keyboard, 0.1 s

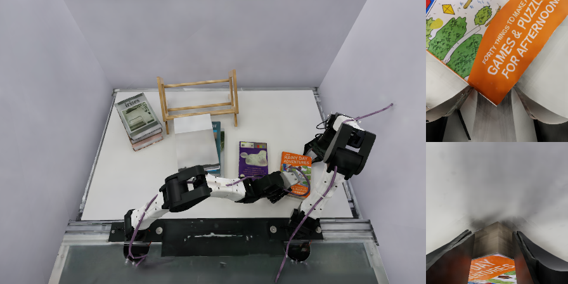R 438 938 485, -7 100 -2, 56 2 -83, 37. L 276 931 334, 76 56 33, 40 0 -92, 37. Camera 956, 0 85 52, 100 0 0

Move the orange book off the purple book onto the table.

R> x1 L> x2
